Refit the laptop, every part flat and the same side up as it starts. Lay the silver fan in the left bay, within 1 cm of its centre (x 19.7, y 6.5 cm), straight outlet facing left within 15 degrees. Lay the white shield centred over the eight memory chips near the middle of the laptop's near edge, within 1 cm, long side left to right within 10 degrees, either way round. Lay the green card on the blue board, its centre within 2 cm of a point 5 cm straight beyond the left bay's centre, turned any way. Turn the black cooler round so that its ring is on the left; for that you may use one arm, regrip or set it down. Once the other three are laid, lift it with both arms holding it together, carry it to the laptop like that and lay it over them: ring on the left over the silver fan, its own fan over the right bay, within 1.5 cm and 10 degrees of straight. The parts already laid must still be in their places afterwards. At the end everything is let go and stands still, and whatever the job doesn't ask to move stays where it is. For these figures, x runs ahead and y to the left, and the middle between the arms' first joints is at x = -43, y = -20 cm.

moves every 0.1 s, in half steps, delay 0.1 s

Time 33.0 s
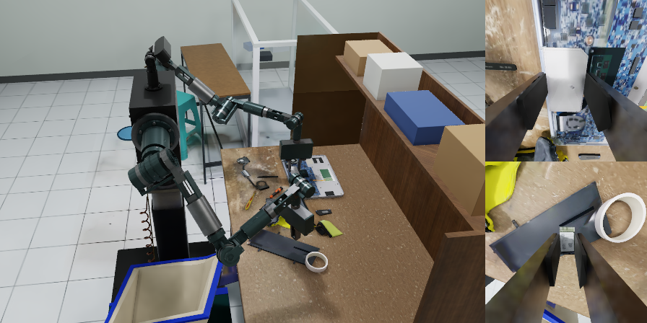C534 R550800565508599507559501419015e486760510 L563812691500600500599500512038e484738723

R452510701514498514500e538494606
R431500739512496514500e543482631
R407490752509494511500e541468647
R390482741501492506500e535452654
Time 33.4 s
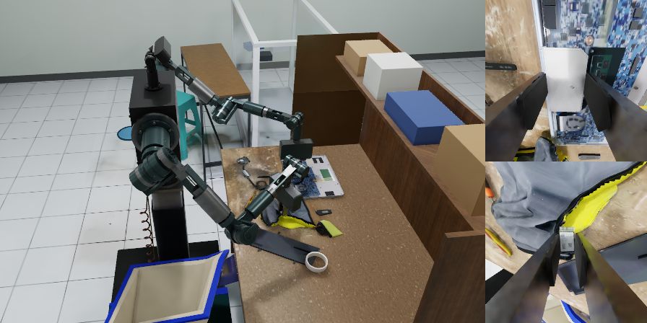C534 R538802609498599515558513419015e494758532 L563812691500600500599500512038e484738723

R382478716494492499500e525436655
R382476688489494492500e514426649
R397480645488496486500e501428629
R419484608490498483500e492434604
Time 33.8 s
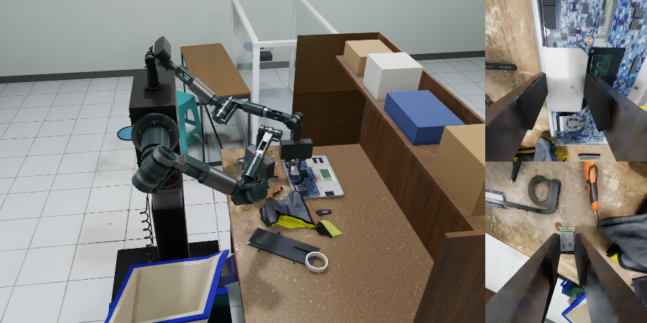C534 R514799652499599510560509421015e498745562 L563812691500600500599500512038e484738723

R444488573494498485500e490448575
R466492542497498490500e492468545
R488496516e496488518
hold
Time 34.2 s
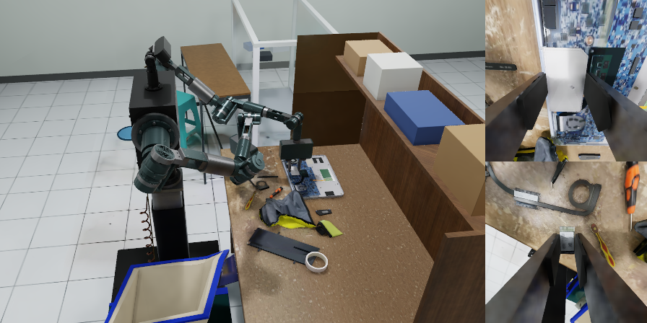C534 R503797666508599507561500421015e497736577 L563812691500600500599500512038e484738723

hold
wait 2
R502510502e492510503
R503538506e473538504
R499568508e453566504
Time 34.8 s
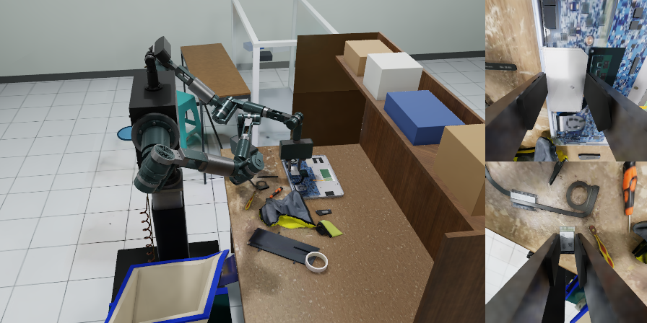C534 R505799666510599506561499421015e495738577 L563812691500600500599500512038e484738723

R494582501e441578502
R489580492e442570498
R489556492e460546499
R492526497e482518502
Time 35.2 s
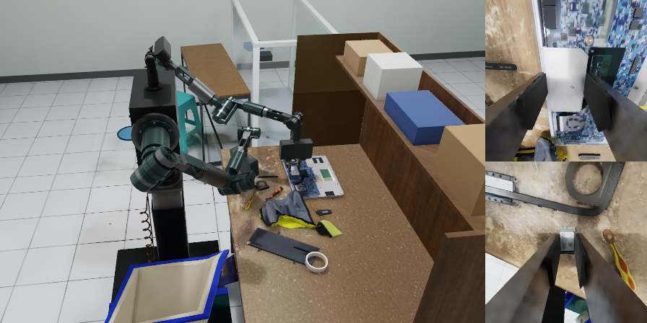C534 R503816666509599506561499421015e485751578 L563812691500600500599500512038e484738723

R496506499
hold
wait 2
R500504500 L500504500
R500506500 L502508500
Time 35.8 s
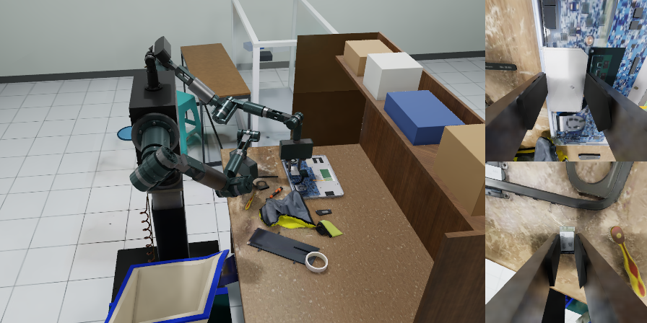C534 R503817666509599506561499421015e483753578 L563812691500600500599500512038e484738723

R500506498 L502506500
R500506500 L500506500
R500506500 L500506500e506492515
R498506500e510492499 L500506500e508490517
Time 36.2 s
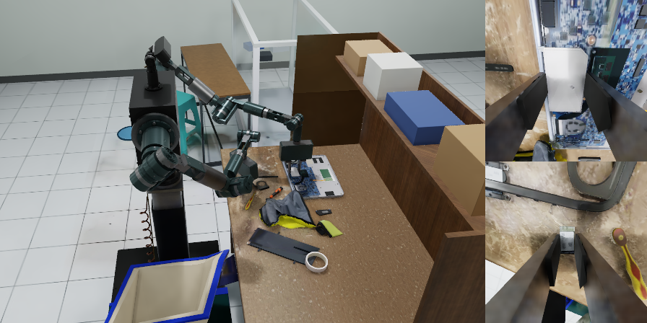C534 R504817666509599506561500421015e483753578 L563814690500600499599500513038e484738723

R498506500e510490499 L501504504
R502504498 L502504502
R502504498 L502504500
R502504500 L500504500
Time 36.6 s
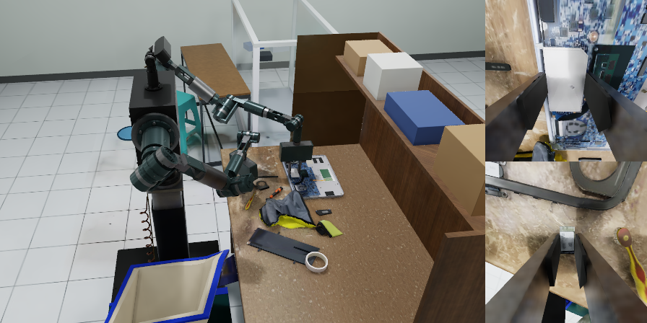C534 R503818666509599506561500421015e484752578 L563815690500600499599500513038e485736724

R500504500
R498504500 L500504500e506490513
R500504500 L500504500e506488513
R500504500e508492499 L503502505
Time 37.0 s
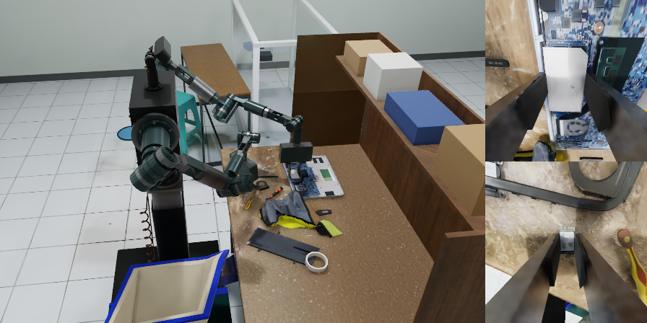C534 R504819666509599506561500421015e484752578 L563816689500600498599500512038e485735725

R500504500e510490499 L502504502
R502504498 L500504500
R500504498 L500504500
hold
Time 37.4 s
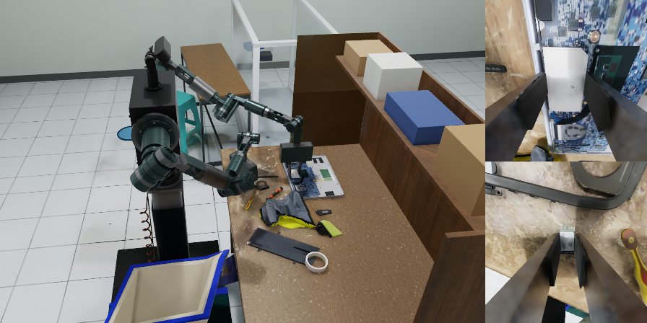C534 R503820666509599506561500421015e485751578 L563816690500600499599500513038e486735725

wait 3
L500502500
hold
R500502500500500500514 L500502500500500500514
R500502500500500500511 L500502500500500500511
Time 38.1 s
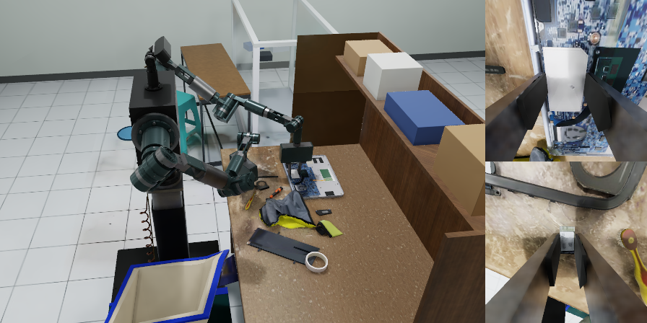C534 R503820666509599506561500421020e485751577 L563817691500600499599500513043e486735725

hold
hold
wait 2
R500492500 L500492500
R500486500 L500486500
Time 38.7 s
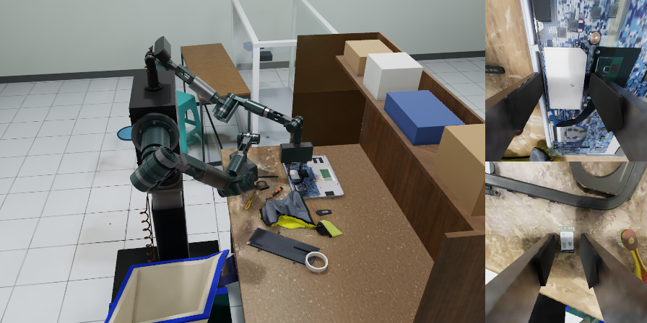C534 R503820666509599506561500421027e485751577 L563817690500600499599500513050e486735725

R500480500500500500522 L500480500500500500495
R502474500500500500522 L500474500500500500495
R502482500500500500505 L500484500e506490515
R502484500500500500531 L500484500500500498493e506488515
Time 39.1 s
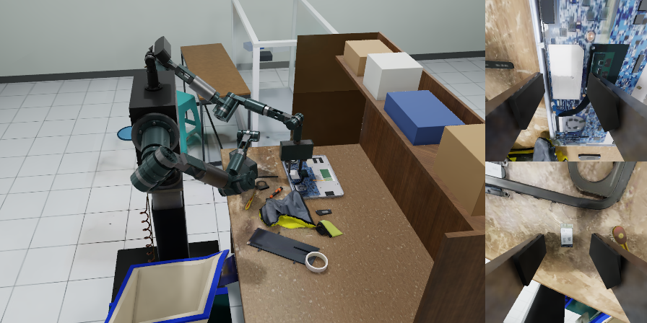C534 R503817666509599506562499421049e486750577 L563813690500600499599500512045e486734726

R500478500500500500531e514484502 L501478506502500498495
R500486502500500500511e512486502 L502488502500500500494
R504496501 L502498500500500500495
hold
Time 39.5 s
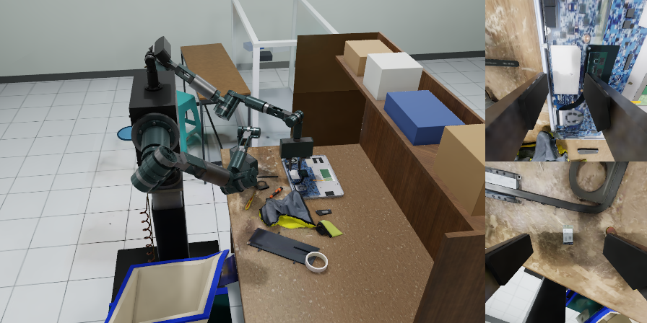C534 R503813667508599506561500421080e488748578 L563810690501600499599499513037e487733728

hold
hold
R502498498e501502496
R505494491504496503500e502512482
R509490481509490505500e505524460
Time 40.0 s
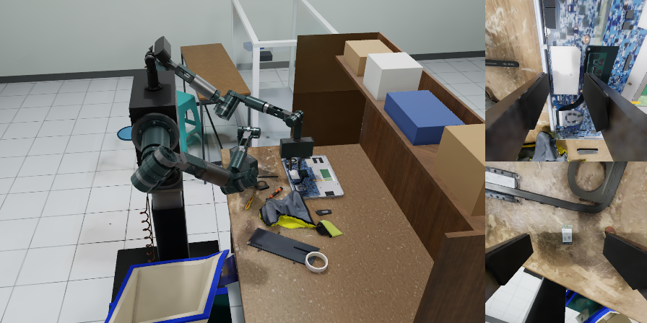C534 R504813666508599507562500421080e488749576 L563810690501600499599499513036e487733728

R515484468513486506500e506534442
R523478453518484504500e504542428
R532474440518482500500e501544415
R540470427517482496500e496542409
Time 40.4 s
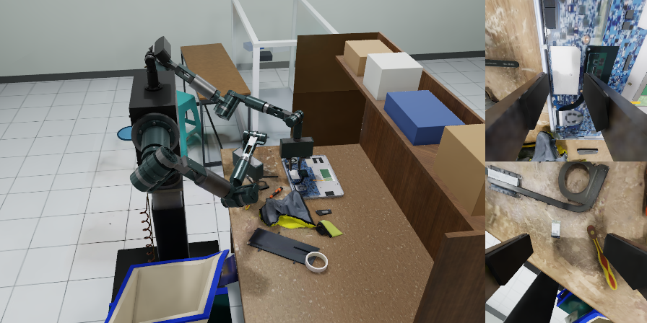C534 R508807657504598520572511432080e488757561 L563810690501600499599499513036e487733728

R544464413517482492500e491540402
R544460403516482486500e486538397
R540462398513482482500e483530401
R532464399509482481500e480522406
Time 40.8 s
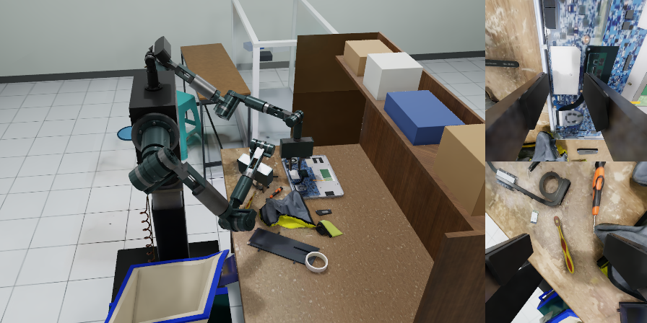C534 R516799640508595531581512443080e487764544 L563810690501600499599499513036e487733728

R525468407505484480500e481516417
R519472420503486480500e483510431
R512480441500490486500e487506450
R505490464499494492500e494502473
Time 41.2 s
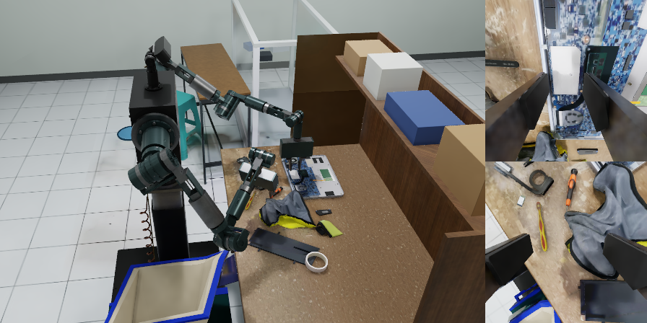C534 R521792622517592536589502454080e483767527 L563810690501600499599499513036e487733728

R502498486e497500490
hold
hold
hold
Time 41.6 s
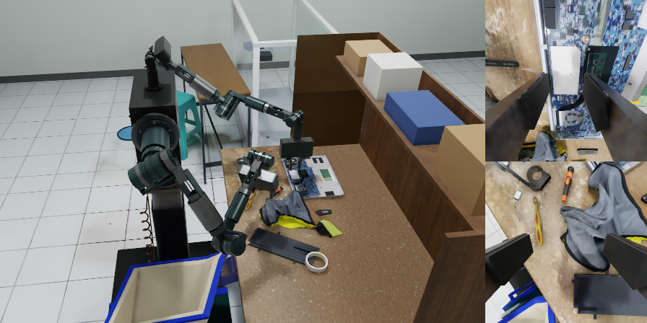C534 R521792619519591536590499455080e482768524 L563810690501600499599499513036e487733728

hold
L496500497500504500500e498504500
L485504492502512500500e494514501
L470510482506522501500e489526505
L455514474508530501500e483536506
L442516468508538499500e477548509
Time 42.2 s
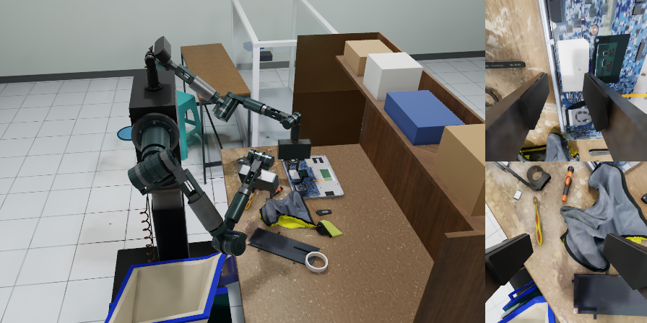C534 R521792619519591536590499455080e482768524 L559810687501600502600499501036e485737729

L429516460506544499500e470556512
L415516456506548501500e464560511
L403516456506550501500e458562508
L397510456504550501500e456562510
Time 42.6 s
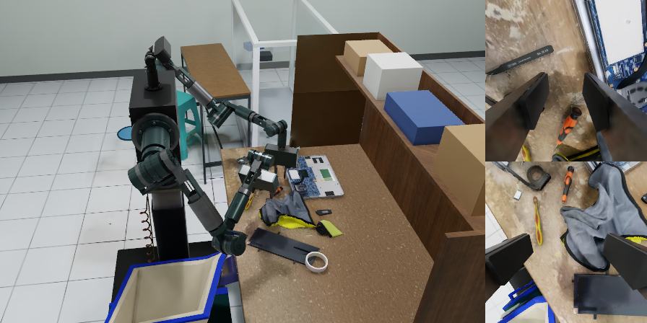C534 R521792619519591536590499455080e482768524 L543813679503600507594499467036e479748731

L389506459504548501500e452560510
L392500463502544500500e453554508
L398492464498542500500e455548508
L407490471496536499500e457542506
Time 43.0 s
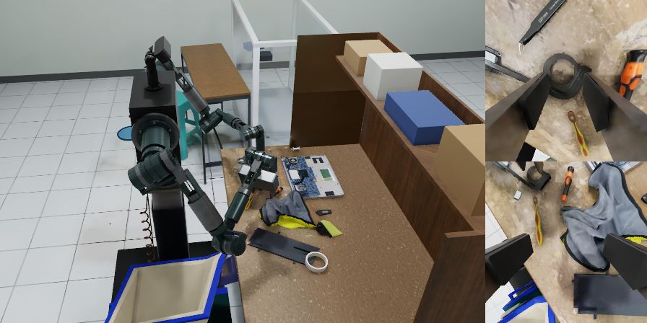C534 R521792619519591536590499456080e482768524 L518813670507599508574500433036e468761733

L422490481498530500500e463534505
L441492488498522500500e473524504
L467496491498510500500e484514502
L486498498e494506499
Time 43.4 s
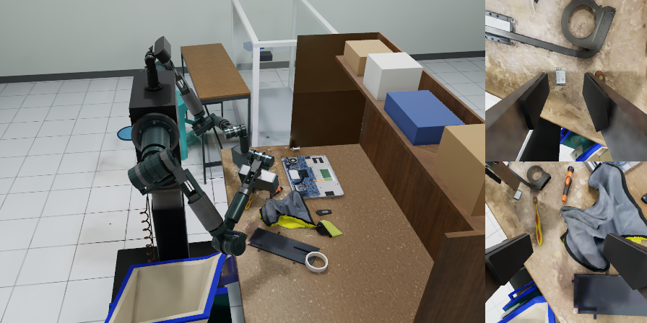C534 R521792619519591536590499456080e482768524 L506811667509599505563498422036e462766734

hold
hold
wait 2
L502518502e484512496
L501552506500502500500e453536488
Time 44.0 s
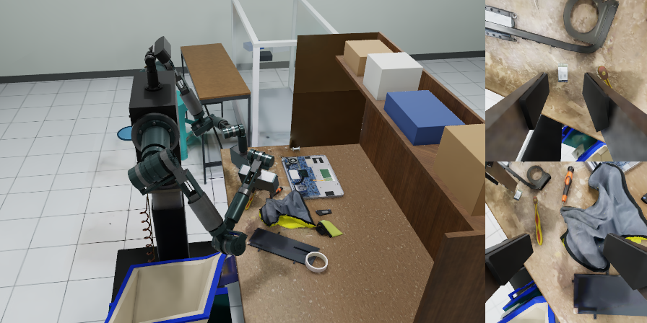C534 R521792619519591536590499456080e482768524 L505811667509599505562499421036e461768734

L493560507e445540486
L491532505e473520494
L496508501
hold
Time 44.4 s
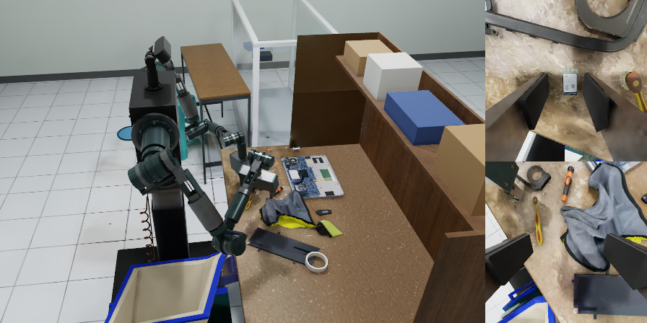C534 R521792619519591536590499456080e482768524 L504820669508599506561500421036e453773732

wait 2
L500500498
L500502498
L502504498e477514475
L505504497e472518468
L501504494
hold
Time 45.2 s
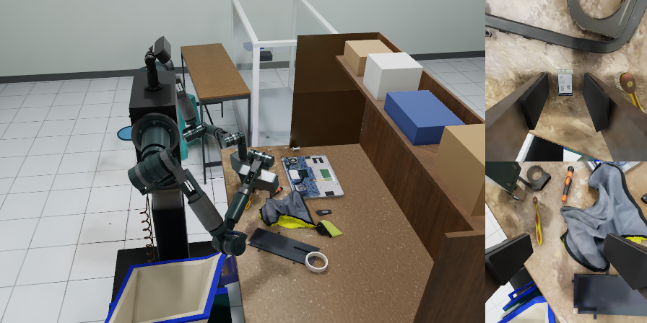C534 R521792619519591536590499456080e482768524 L505820668509599505561499421036e450775728

L500502498
L502504498e483508479
Le485508480
L497502495
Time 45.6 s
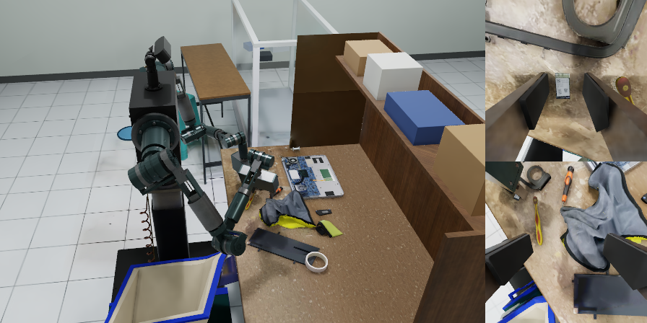C534 R521792619519591536590499456080e482768524 L506820668509599505561499421036e449776726

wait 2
L500504500
L500504500
L500502500500500500495
L500502500500500500495
L500500500500500500493
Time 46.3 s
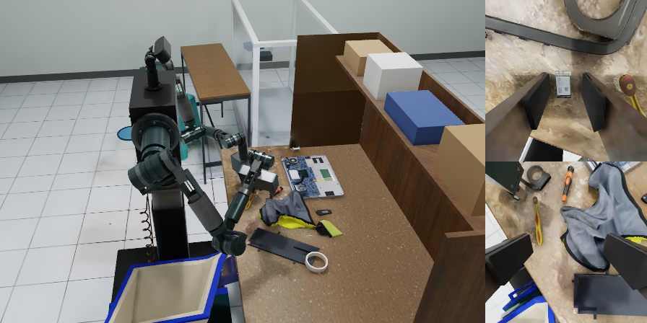C534 R521792619519591536590499456080e482768524 L506821668509599506561499421032e448776726

L500500500500500500493
L500500500500500500493
L500502500500500500493
L500500500500500500493
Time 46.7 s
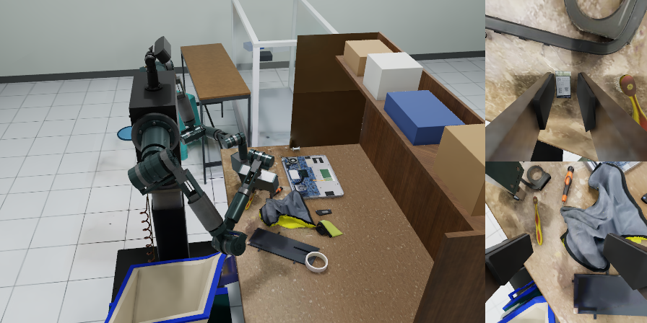C534 R521792619519591536590499456080e482768524 L506821668509599506561499421022e448776726

L500500500500500500493
L500500500500500500493
L500500500500500500493
L500500500500500500494
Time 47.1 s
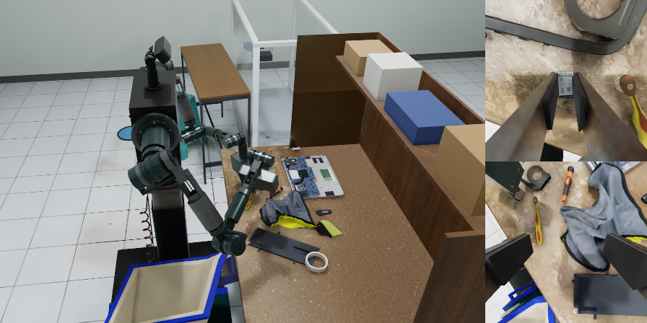C534 R521792619519591536590499456080e482768524 L506821668509599506561499421015e448776726

L500500500500500500495
L500500500500500500495
L500494500500500500507
L500486500
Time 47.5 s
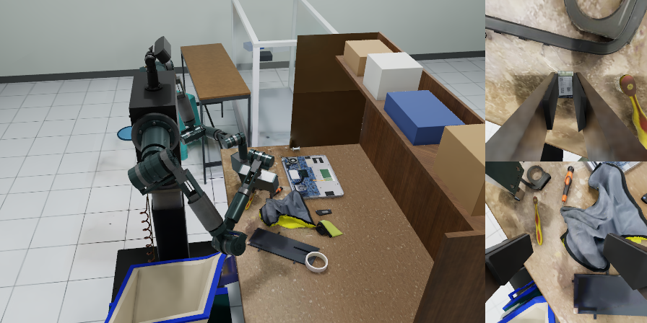C534 R521792619519591536590499456080e482768524 L506821668509599506561499421015e448776725

L500478498e494502483
L500474498e495502479
L498484498
L500484500
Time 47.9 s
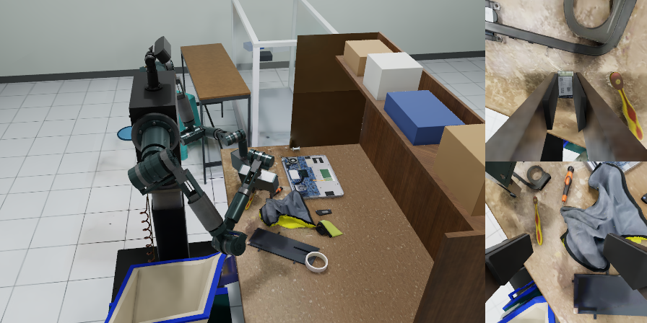C534 R521792619519591536590499456080e482768524 L505817668509599506561499421015e448776723

L500478500
L500488498
L502496498
hold
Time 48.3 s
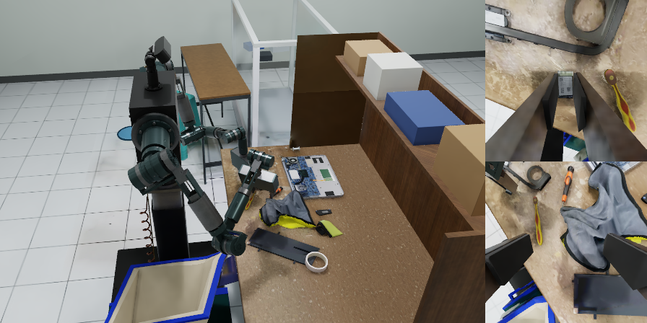C534 R521792619519591536590499456080e482768524 L505814668509599505561499421015e449776722

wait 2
L506500503e504498501
L522504513504506501500e515492506
L547508525506512501500e529482510
L570506538508516501500e540474516
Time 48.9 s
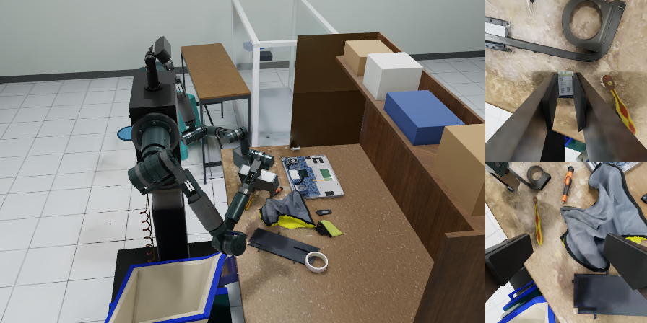C534 R521792619519591536590499456080e482768524 L510815670508599507557501418015e452773724

L588504552510518501500e552464519
L602500562508520503500e560456522
L613494574508522503500e563448525
L618482585506520503500e565440527
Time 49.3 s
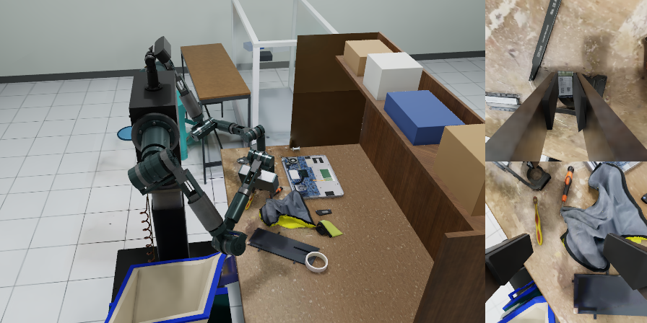C534 R521792619519591536590499456080e482768524 L528816680508599511544507411015e462766727

L621472591503520505500e567432527
L619464593502520502500e563426525
L609456588498518502500e557426526
L600448584496518501500e551424523
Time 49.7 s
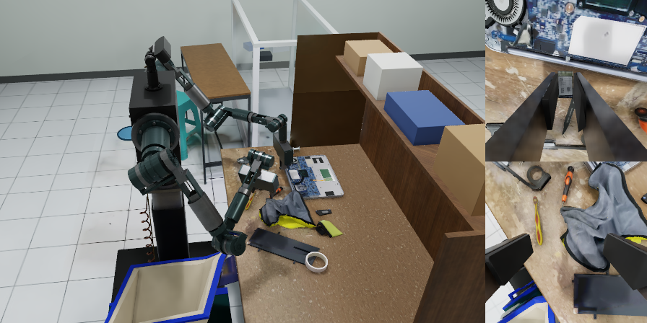C534 R521792619519591536590499456080e482768524 L553810699507599511529509405015e475752733

L590444581492516499500e543426524
L577444573492512497500e535432523
L564448561492512497500e530438518
L550454545492510497500e522448513
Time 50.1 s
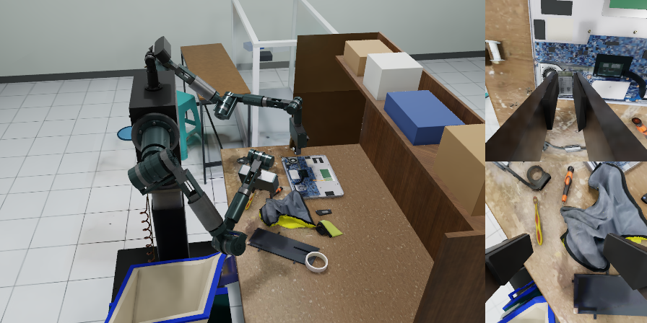C534 R521792619519591536590499456080e482768524 L571800714508600505516503401015e484738737

L534466533494506497500e515464510
L519480521e507480507
L507490507e501494504
hold
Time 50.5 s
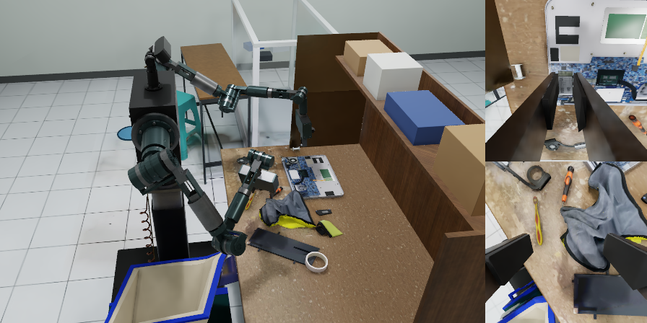C534 R521792619519591536590499456080e482768524 L577794721510600501513500401015e487730738

hold
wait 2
L504540501e495514493
L504614501e489530474
L494626499e488534472
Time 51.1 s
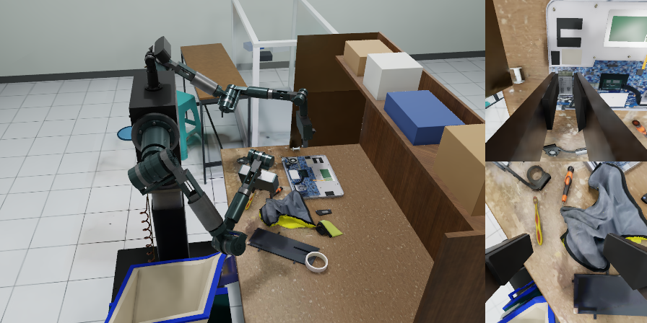C534 R521792619519591536590499456080e482768524 L579804722511599501513500401015e487731737

L488564498e491522489
L496516497
hold
hold
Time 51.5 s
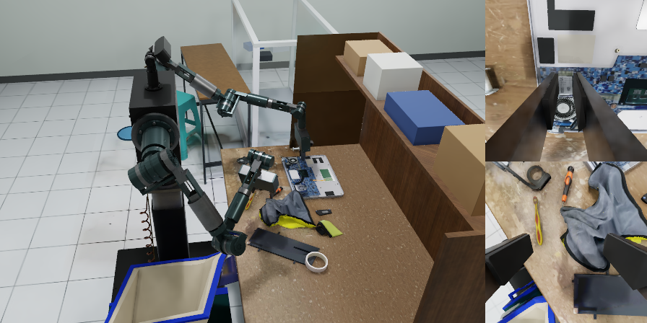C534 R521792619519591536590499456080e482768524 L577813721509600501513500401015e486734734

hold
hold
L502504500
L502508500
L502512502e502496502
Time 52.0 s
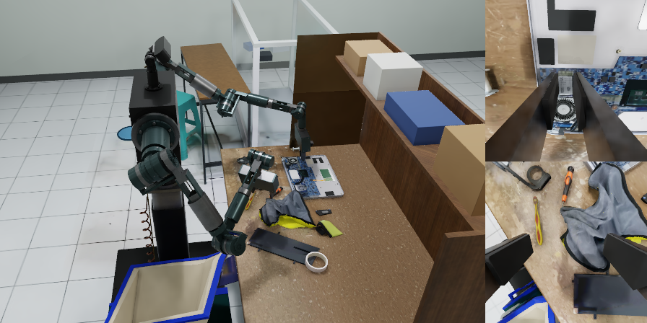C534 R521792619519591536590499456080e482768524 L577814721510600501513500401015e486733734

L504514503
L504508503
L502506500
L502506500
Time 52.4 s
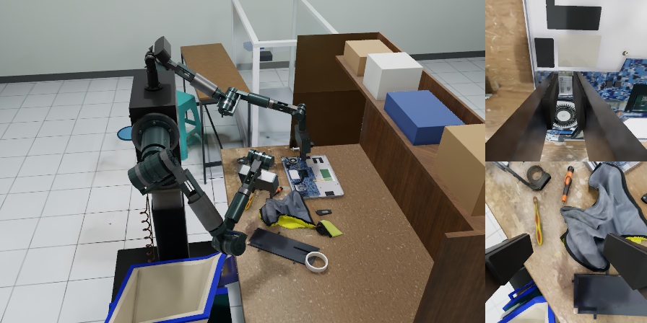C534 R521792619519591536590499456080e482768524 L578816722509600501513499401015e487731733

L500506500e499504508
L500504500e499504510
L500502502500502498514e497506508
L500500502500500500510e497508506
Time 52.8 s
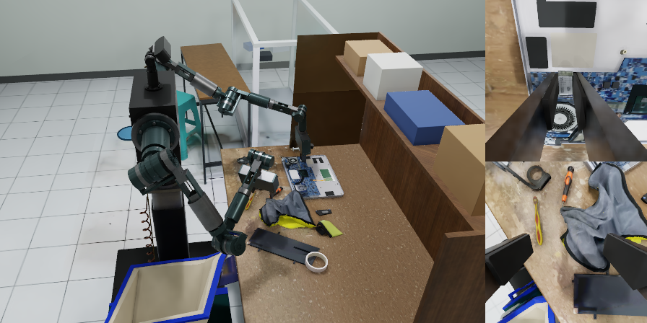C534 R521792619519591536590499456080e482768524 L578817721510599500512499401019e487730732

hold
hold
hold
hold
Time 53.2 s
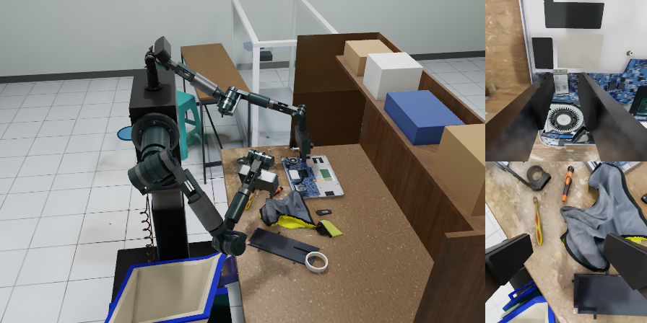C534 R521792619519591536590499456080e482768524 L578817722510600501513500401025e487730733

hold
L500492500
L500484500
L500478500500500498504
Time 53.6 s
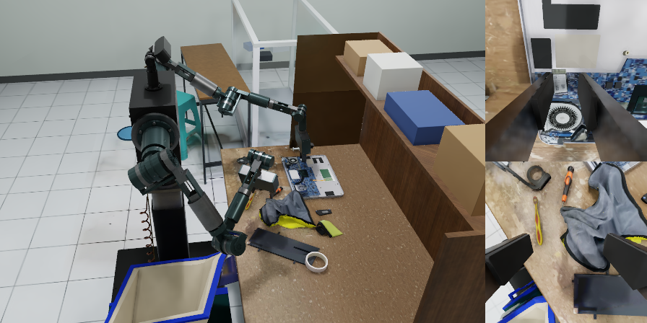C534 R521792619519591536590499456080e482768524 L578816721510600501512499401025e487731733

L500476500
L500488502
L502496500
hold
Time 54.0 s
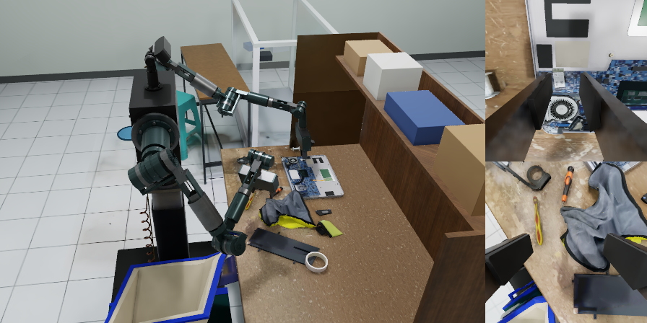C534 R521792619519591536590499456080e482768524 L579812721511599501512499401028e486732735

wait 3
L498498498500504500500e500500502
L493496489500510500500e497508506
L485494478502520500500e493516509
L474494466506530501500e488524511
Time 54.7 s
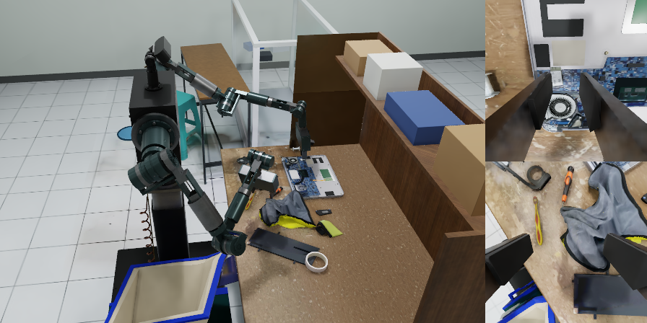C534 R521792619519591536590499456080e482768524 L578811719511599500507499400028e486734736

L462496452506538503500e486530514
L444500438505544505500e481534518
L425502429507552505500e477540521
L403510424507558509500e473544523
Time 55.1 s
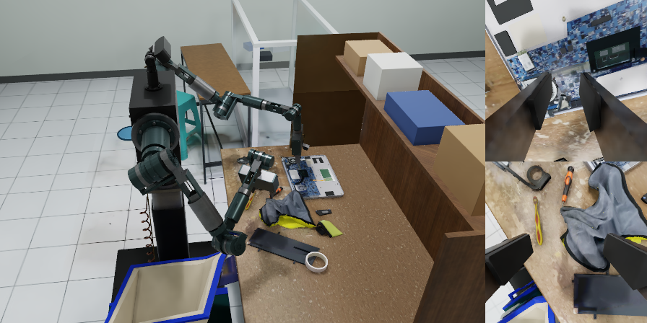C534 R521792619519591536590499456080e482768524 L568810707509600501476504403028e482740740

L384514422505560511500e471544520
L365516423504562513500e466544524
L356516430502560514500e467542520
L352516443502558516500e467538520
